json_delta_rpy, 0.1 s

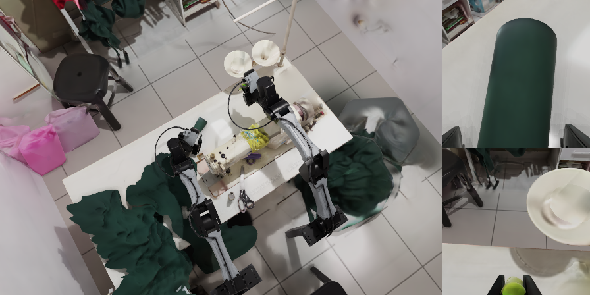R 659 -231 228, 84 9 -54, 9 -100 -2, 12. L 660 32 19, 54 -70 -47, -81 -58 -8, 65. Camera 153 208 1535, 24 -16 -96, -54 -84 0

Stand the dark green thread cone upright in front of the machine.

{"right": {"position": {"x": -8.5, "y": -22.8, "z": 4.9}, "rotation": {"roll": 0.2, "pitch": 0.6, "yaw": -2.8}, "grip": 0.00}, "left": {"position": {"x": 0.4, "y": -0.2, "z": 0.1}}}
